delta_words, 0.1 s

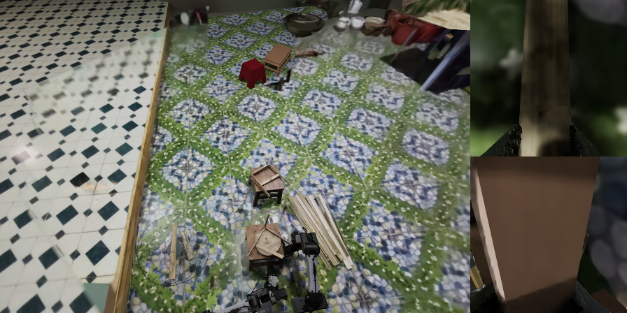R 326 1791 387, -75 63 -22, 64 77 0, 35. L 257 1882 223, 4 77 64, 99 7 -14, 33. Camera 1897, 0 81 59, 100 0 0

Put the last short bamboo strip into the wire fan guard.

R left 12 up 16 tipnear 1 cw 3 tipleft 6 close 35 L left 13 up 22 near 17 tipaway 3 tipright 4 close 33
